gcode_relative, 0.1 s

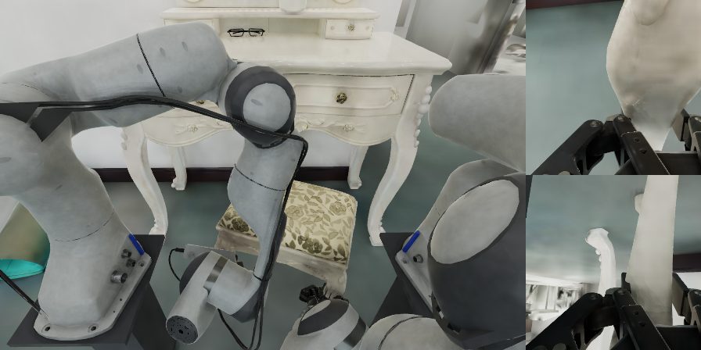R 55 -171 225, 75 -43 -50, 48 88 -3, 39. L 176 131 209, 84 -17 -51, -19 -98 0, 40. Camera -348 29 952, 79 -1 -61, -1 -100 0

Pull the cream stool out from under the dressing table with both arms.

T1 G91 G1 X-9.2 Y-1.5 Z0.1 A0.0 B-0.3 C0.4 S0.0
T2 G91 G1 X-11.9 Y0.4 Z0.0 A0.0 B-0.1 C0.2 S1.3
